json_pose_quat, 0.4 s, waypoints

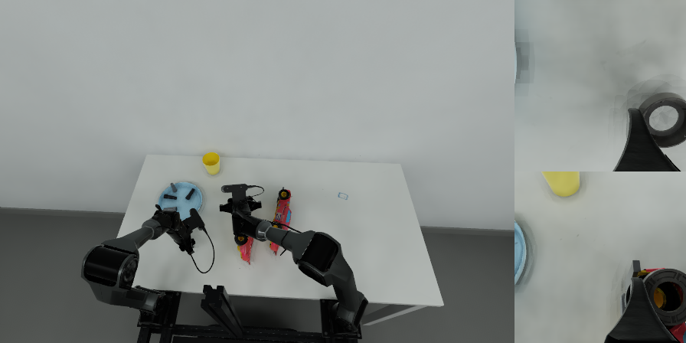R 358 52 129, 73 9 -68, 13 -99 2, 37. L 218 243 36, 4 -6 -100, -80 -60 0, 37. Camera -134 -39 1023, 57 3 -82, 5 -100 -1
{"right": {"position": [0.358, 0.052, 0.129], "rotation": [0.020, -0.915, -0.065, -0.398], "gripper": 0.037}, "left": {"position": [0.218, 0.243, 0.036], "rotation": [0.018, 0.894, -0.446, 0.034], "gripper": 0.037}}

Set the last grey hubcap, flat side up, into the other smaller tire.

{"right": {"position": [0.353, 0.055, 0.121], "rotation": [0.026, -0.916, -0.074, -0.393], "gripper": 0.025}, "left": {"gripper": 0.026}}
